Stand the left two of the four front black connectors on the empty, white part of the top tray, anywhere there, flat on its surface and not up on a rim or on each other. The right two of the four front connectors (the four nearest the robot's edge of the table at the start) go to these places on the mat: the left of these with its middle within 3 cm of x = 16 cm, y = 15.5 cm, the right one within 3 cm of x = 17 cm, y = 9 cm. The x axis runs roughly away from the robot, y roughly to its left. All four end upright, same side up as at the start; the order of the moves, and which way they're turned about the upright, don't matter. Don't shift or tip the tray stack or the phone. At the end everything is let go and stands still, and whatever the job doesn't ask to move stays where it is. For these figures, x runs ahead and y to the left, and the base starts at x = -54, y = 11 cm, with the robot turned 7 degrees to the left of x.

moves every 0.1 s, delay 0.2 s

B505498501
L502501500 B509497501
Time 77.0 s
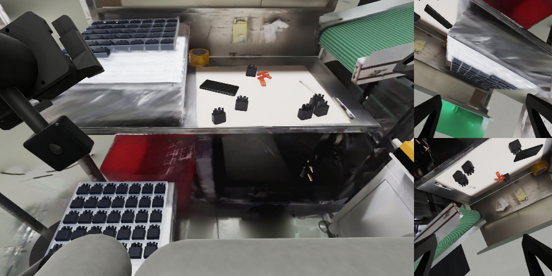C545 R579540319500563578414461532087e614567226 L452539318500563578415541467090e417566224

L502501500 B514495502
B517494502
B518493502
B518493502
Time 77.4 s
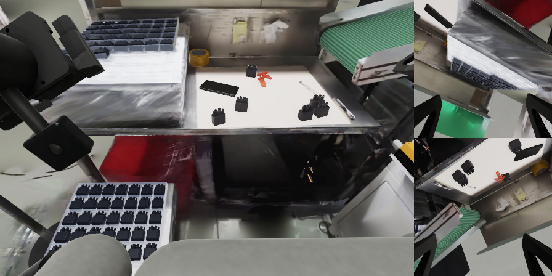C545 R580541315500563578414461532087e614568222 L453540314500563578415541467090e417567220

B518493502
B518493503
B518493503
B518493503
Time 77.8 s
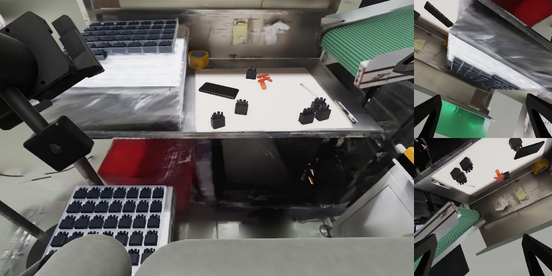C545 R580539321500563578414461532087e615566227 L454538320500563578415541467090e418565226

B518493502
B518493502
B518493502
B518493503
